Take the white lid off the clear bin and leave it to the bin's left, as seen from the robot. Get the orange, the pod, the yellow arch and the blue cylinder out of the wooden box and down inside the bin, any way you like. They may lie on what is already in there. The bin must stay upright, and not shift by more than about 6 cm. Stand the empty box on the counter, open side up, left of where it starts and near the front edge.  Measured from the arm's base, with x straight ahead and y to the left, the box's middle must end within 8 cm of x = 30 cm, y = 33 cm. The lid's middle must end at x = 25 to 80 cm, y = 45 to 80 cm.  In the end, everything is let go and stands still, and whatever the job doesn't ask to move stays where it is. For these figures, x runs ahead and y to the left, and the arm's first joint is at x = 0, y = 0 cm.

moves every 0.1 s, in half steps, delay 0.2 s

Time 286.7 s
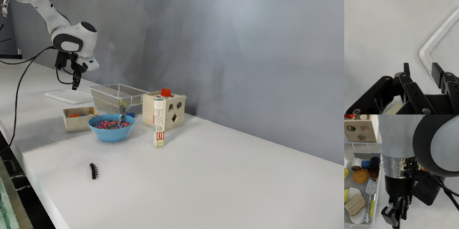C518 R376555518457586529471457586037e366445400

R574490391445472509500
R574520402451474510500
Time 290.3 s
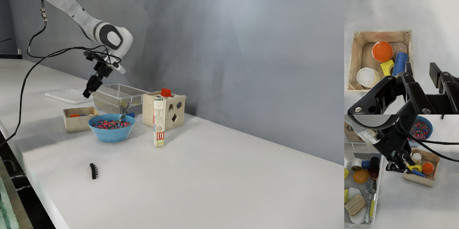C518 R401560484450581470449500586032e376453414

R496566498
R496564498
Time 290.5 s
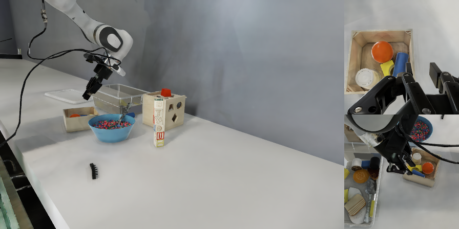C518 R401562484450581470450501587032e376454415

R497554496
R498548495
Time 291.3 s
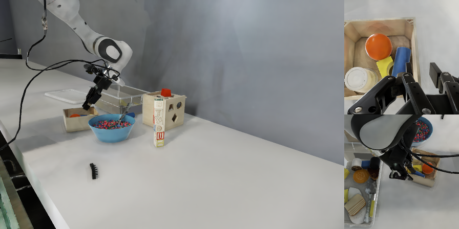C518 R400574482449581470451502587032e377456419

R499512497505498498500
R499512497505498498500
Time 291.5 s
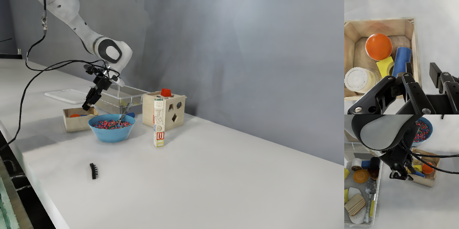C518 R400574482449581470451502587032e377456419

R499512497505498498500
R499510497
R497504496
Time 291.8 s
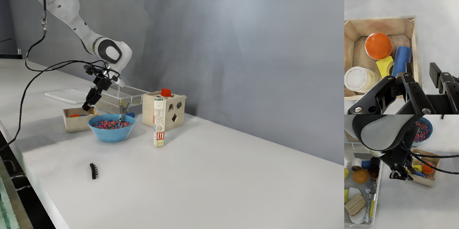C518 R400575482450581470451502587032e377456419

hold
R498496499
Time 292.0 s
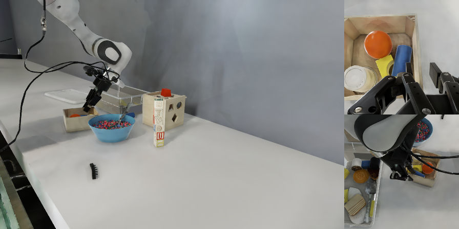C518 R400576482450582471451501587032e377456419

R498494499
R500494500
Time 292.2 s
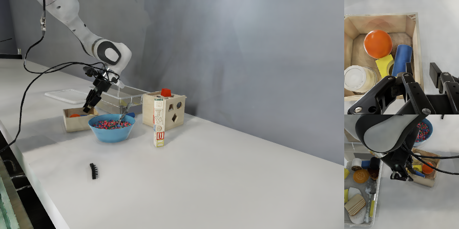C518 R400576482450582471450501587032e377456418

R500496500
hold
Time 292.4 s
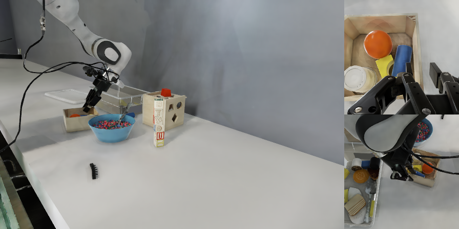C518 R400576482450582471450500587032e377456418

hold
hold
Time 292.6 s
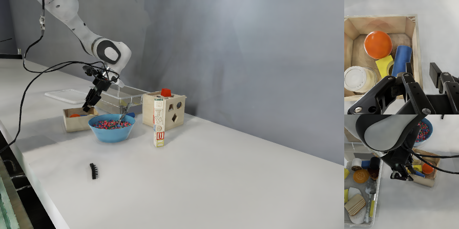C518 R400575482450582471450500587032e377456418

hold
R500502500500500500468
R500502500500500500468
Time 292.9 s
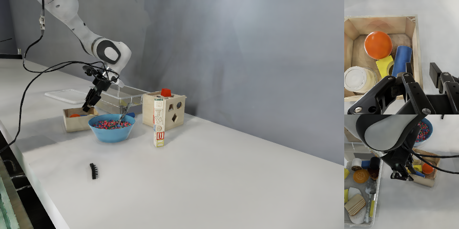C518 R400575482450582471450500587032e377456418

R500500500500500500470
R502500501500500500479
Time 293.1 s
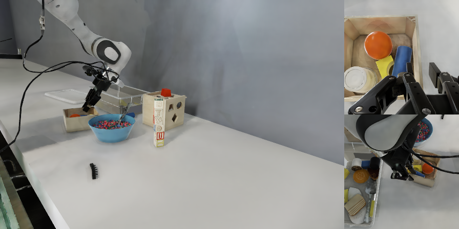C518 R400575482450582471450500587021e377456418

R502500501500500500489
R502500501500500500495
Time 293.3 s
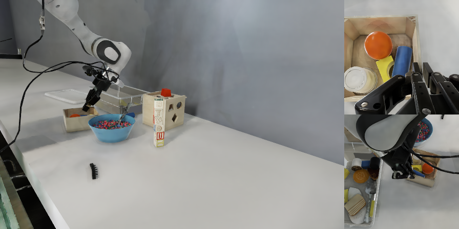C518 R400575482450582471450500587008e377456418

R502500501500500500495
R502500501500500500495
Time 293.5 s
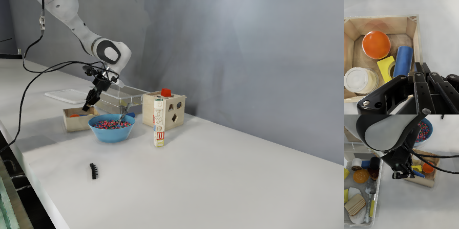C518 R400575482450582471450500587005e377456418

hold
hold
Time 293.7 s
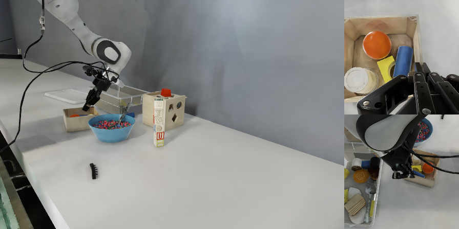C518 R400575482450582471451500587005e377456418

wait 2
R500492500
R500482500
R501454503
R500426504
R504392515502500496495
R506368520502500492495
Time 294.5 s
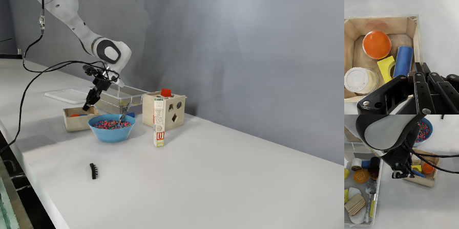C518 R400573483450582472450499587005e376455416

R514356540502502486495
R519354553501502479495
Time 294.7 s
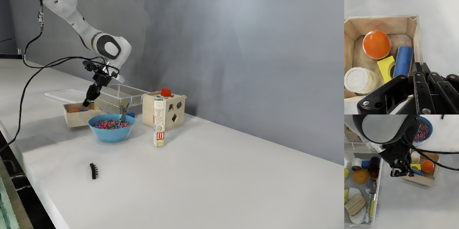C518 R400568484450583474451497587005e376454415

R525370577502502472495
R529388596503502470495
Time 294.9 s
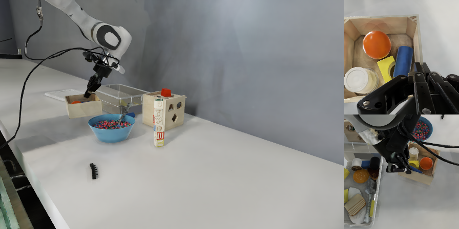C518 R402555489453586479452495587005e375451411

R536414619502502468495
R542434635503502466495
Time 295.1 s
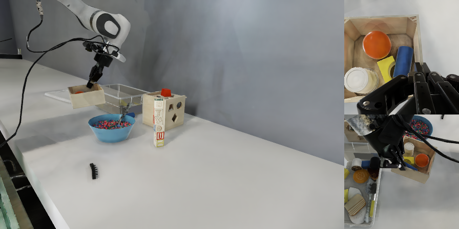C518 R403546497458589483452495588005e374450410

R550452650502502463495
R554462659502502463495
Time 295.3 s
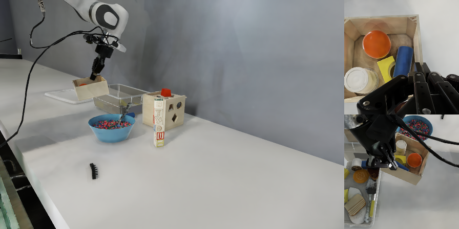C518 R405539506464593487453494588005e374452412

R558468665505502462495
R559468668506504461495
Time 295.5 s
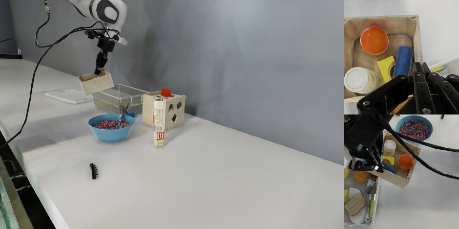C518 R408535516471595491453495588005e374455417

R559474650508504455495
R556482633511504450495
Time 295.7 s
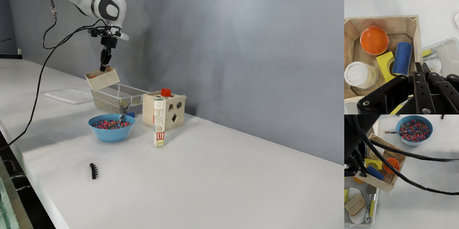C518 R412533528479598495454494588005e375460424

R553496598517506442495
R552504572520506434495
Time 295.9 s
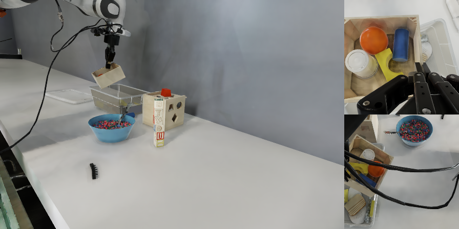C518 R416531538488599499454496589005e375464429

R547510540524506432495
R539516516525504430495
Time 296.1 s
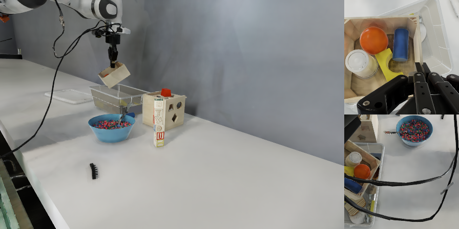C518 R421532546503600506455496589005e373466431

R524522492525504434495
R510528478525502439495
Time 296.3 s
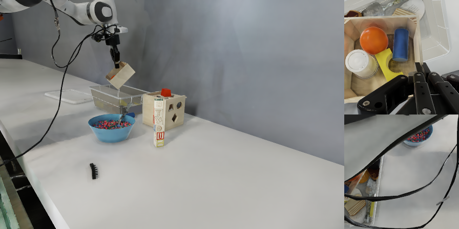C518 R425533551522597513456498590005e369464430

R493538468524500445495
R482548465523500447495
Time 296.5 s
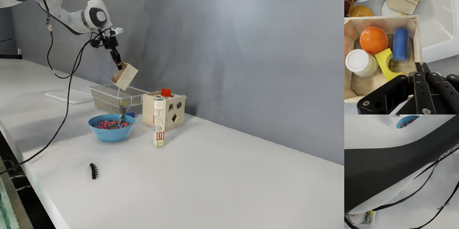C518 R428536553538590519457499590005e365461427

R473552465523498451495
R469552467523498451495
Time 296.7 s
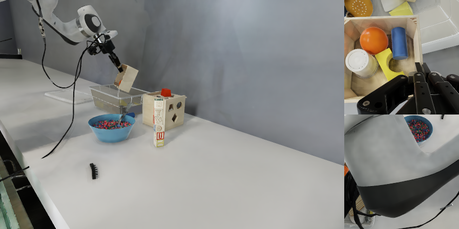C518 R428539552551582524457500590005e361459425

R467544471522498453495
R471532477522498455495
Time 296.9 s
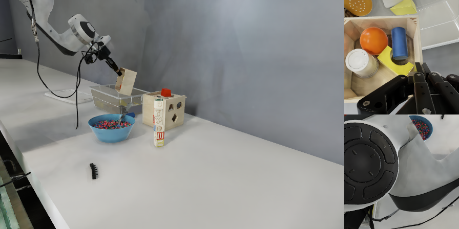C518 R426545550561574529457500590005e357458424

R476516486521498457495
R478504494520496459495
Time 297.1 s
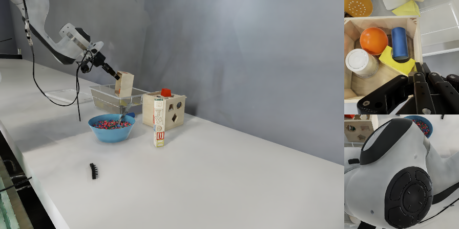C518 R423549547568565532457500590005e352458424

R480492499518496458495
R481484502518496458495
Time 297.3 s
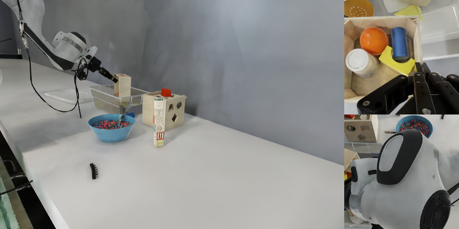C518 R422552545574557535458499591005e347459424

R483476503519498456495
R483470503520500454495
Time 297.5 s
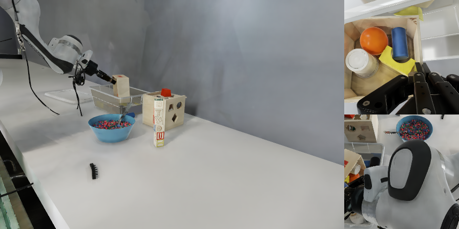C518 R420553544578550538457499590005e343460425

R483462503521500452495
R482454505522498450495
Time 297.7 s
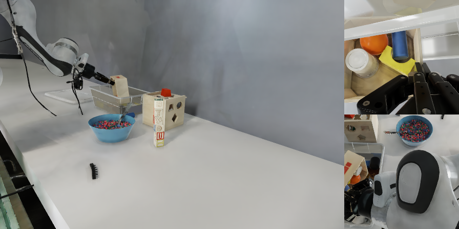C518 R418554543582542539457499590005e338462425

R483450507522498450495
R485448508519496451495
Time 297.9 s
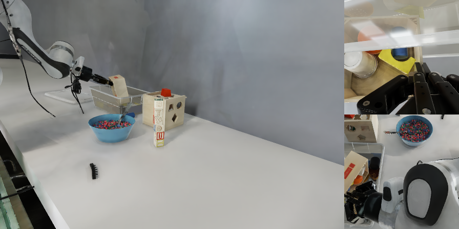C518 R417554542584536540457499590005e334464426

R488448512515496459495
R489450513514496467495
